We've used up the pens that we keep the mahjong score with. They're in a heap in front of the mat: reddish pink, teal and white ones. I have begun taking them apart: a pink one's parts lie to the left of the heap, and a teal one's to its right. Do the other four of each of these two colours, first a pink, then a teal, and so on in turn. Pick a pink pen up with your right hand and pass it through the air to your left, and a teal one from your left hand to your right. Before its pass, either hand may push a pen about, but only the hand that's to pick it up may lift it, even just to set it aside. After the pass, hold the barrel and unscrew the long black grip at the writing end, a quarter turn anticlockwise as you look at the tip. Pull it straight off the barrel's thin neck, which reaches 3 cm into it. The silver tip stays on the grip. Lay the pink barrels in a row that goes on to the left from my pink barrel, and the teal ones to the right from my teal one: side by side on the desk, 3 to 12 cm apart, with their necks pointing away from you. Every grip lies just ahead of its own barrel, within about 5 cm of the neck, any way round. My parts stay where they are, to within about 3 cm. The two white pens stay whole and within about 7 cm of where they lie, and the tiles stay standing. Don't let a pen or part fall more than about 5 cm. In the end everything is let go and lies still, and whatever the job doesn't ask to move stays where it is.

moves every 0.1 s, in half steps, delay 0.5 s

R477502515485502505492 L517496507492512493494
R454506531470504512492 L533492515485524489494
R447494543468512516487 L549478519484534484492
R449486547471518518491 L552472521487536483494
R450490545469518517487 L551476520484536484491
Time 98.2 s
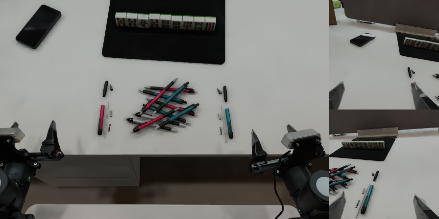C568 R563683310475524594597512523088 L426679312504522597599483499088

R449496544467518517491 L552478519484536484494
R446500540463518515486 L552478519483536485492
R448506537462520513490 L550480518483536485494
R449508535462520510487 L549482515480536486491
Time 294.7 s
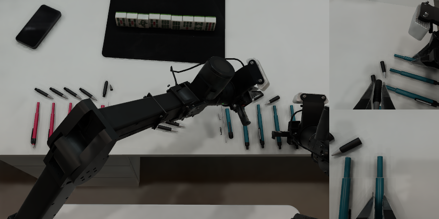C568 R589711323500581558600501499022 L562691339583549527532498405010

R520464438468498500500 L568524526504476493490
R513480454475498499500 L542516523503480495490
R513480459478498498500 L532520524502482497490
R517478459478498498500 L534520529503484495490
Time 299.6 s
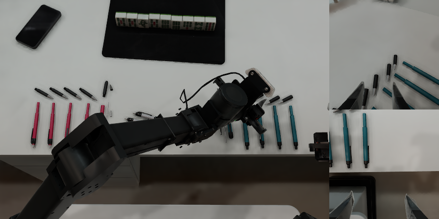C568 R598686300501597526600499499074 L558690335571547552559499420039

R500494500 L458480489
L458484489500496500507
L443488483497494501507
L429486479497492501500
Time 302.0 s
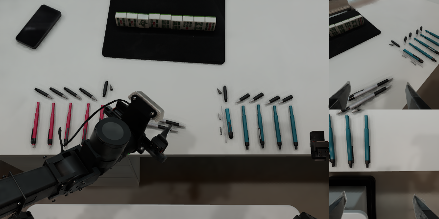C568 R598684300501597526600499500087 L494675315557549566576498435075

L454504480497498505500
L465508481496500507507
L466508482497500505507
L467504485
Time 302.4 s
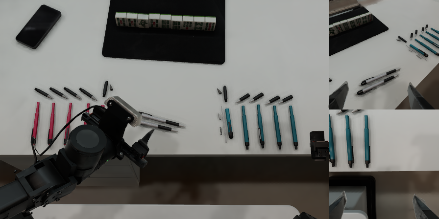C568 R598684300501597526600499500087 L483672312554549568579498439080

L473506487497500505500
L479508488
L484508491
L486506492
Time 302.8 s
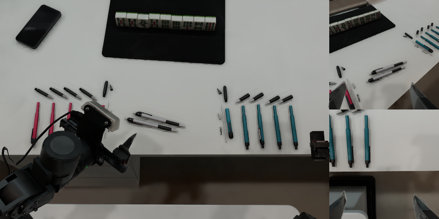C568 R598684300501597526600499500087 L473671309551550570581498442086

L488506493
L489506491498502503500
L489508491
L492508493
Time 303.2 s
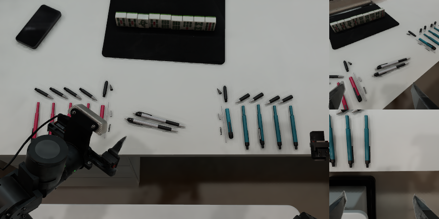C568 R598684300501597526600499500087 L469671307550551570582499443087

L498508496
L502506497
L502506497
L502506497
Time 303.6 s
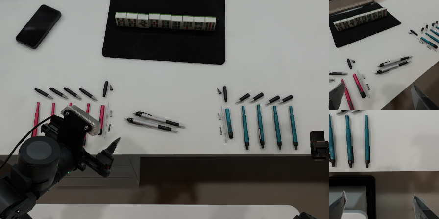C568 R598684300501597526600499500087 L466670306549551571582499443087

L504506498
L503504499
hold
hold
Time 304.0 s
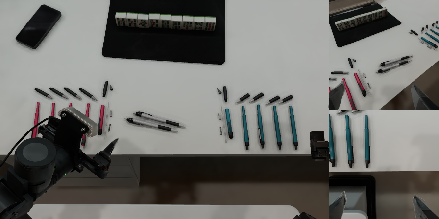C568 R598684300501597526600499500087 L466670306549551571582499443087

hold
hold
hold
hold
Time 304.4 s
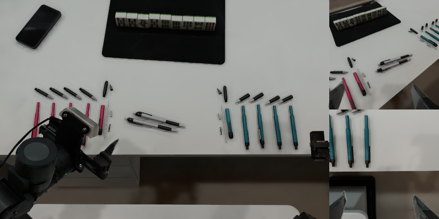C568 R598684300501597526600499500087 L466671306550552570582499442087

hold
hold
hold
hold
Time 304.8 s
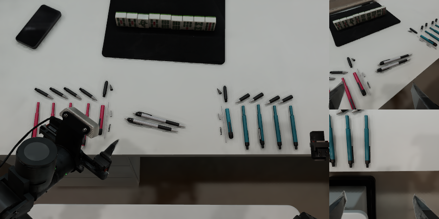C568 R598684300501597526600499500087 L466671306550552570582500442087

hold
hold
hold
hold
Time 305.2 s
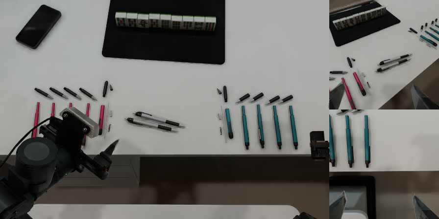C568 R598684300501597526600499500087 L466671306550552570582500442087

done
